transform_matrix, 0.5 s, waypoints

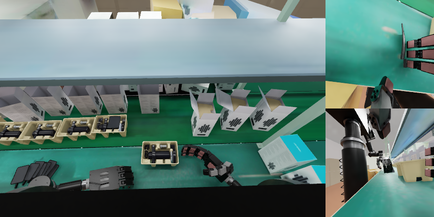R 316 -208 144, 32 58 75, 28 70 -66, 117, tips -38 85 166, 67 210 227, 65 235 200, 61 256 169. L 235 248 45, -64 -54 -55, -77 41 49, 88, tips -28 -96 159, 5 -186 191, 3 -210 166, -1 -231 138. Base. Camera 114 -1 938, 61 -2 -79, -3 -100 1
right matrix: 0.906 0.275 0.323 0.316 -0.419 0.699 0.579 -0.208 -0.067 -0.660 0.749 0.144; gripper: 0.117; thumb: -0.038 0.085 0.166; index: 0.067 0.210 0.227; middle: 0.065 0.235 0.200; ring: 0.061 0.256 0.169
left matrix: 0.035 -0.769 -0.638 0.235 -0.736 0.412 -0.537 0.248 0.676 0.488 -0.552 0.045; gripper: 0.088; thumb: -0.028 -0.096 0.159; index: 0.005 -0.186 0.191; middle: 0.003 -0.210 0.166; ring: -0.001 -0.231 0.138
base: 0.000 0.000 0.000

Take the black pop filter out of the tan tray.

right matrix: 0.905 0.276 0.323 0.316 -0.419 0.699 0.579 -0.208 -0.066 -0.659 0.749 0.143; thumb: -0.038 0.085 0.165; middle: 0.066 0.235 0.200
left matrix: 0.025 -0.771 -0.636 0.229 -0.738 0.415 -0.532 0.270 0.674 0.483 -0.559 0.045; thumb: -0.027 -0.096 0.159; middle: 0.008 -0.210 0.165; ring: 0.001 -0.231 0.138
